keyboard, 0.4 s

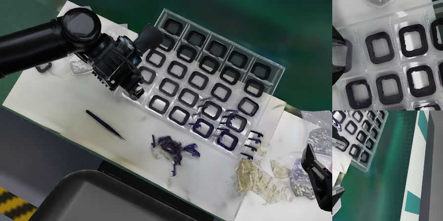R 329 638 39, -1 51 86, 100 5 -1, 61. L -94 809 217, 7 100 -5, 75 -9 -66, 34. Camera 859, 0 98 19, 100 0 0

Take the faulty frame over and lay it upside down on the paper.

R> a51 f15 w20 i5 q9 j3 x2 L> d9 r19 s5 k6 q1 l9 z8
